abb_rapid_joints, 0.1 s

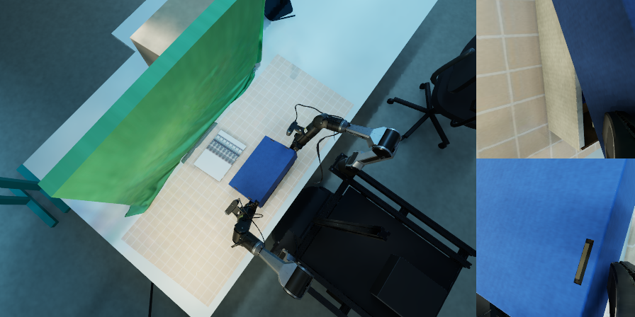R joints 5 89 -54 41 57 -22, 285 -150 126, 10 56 -82, 11 -83 -55, 0. L joints 0 83 -50 -42 59 26, 277 189 129, 16 -56 -82, -5 -83 56, 0. Camera 319 238 1218, 13 -16 -98, -78 -63 0
T_ROB_R: MoveAbsJ [5.5,89.0,-54.2,40.9,57.1,-22.1], vmax, fine, tool0;
T_ROB_R: g_MoveTo 0.0;
T_ROB_L: MoveAbsJ [0.2,82.6,-49.8,-42.1,59.4,26.3], vmax, fine, tool0;
T_ROB_L: g_MoveTo 0.0;

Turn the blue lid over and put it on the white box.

T_ROB_R: MoveAbsJ [5.0,88.8,-53.6,42.0,56.4,-23.4], vmax, fine, tool0;
T_ROB_L: MoveAbsJ [-0.1,82.3,-49.1,-42.9,59.0,27.4], vmax, fine, tool0;
